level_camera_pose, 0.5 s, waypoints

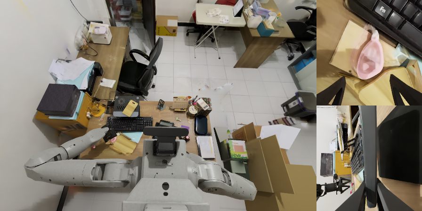R 88 1264 296, -62 36 69, 36 92 -16, 15. L -418 1293 325, -4 100 5, 85 0 53, 67. Camera 1361, 1 89 45, 100 -1 0
R522816324438536569536592484015 L396823331496600505585500553067

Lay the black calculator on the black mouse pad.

R522827326438537570537591485000 L395823331496600506584500553068
